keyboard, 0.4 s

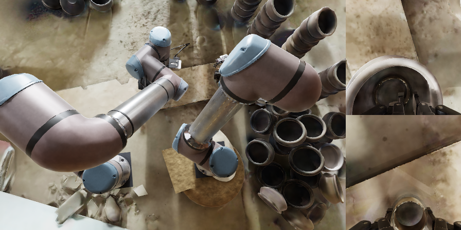R 351 1071 386, 0 100 -1, -98 0 19, 53. L -10 931 321, -2 98 -21, -10 -21 -97, 17. Camera 1119, 6 98 17, 100 -6 0

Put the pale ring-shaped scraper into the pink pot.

R> a37 r63 s5 x41 L> a34 r57 s5 i1 q1 l2
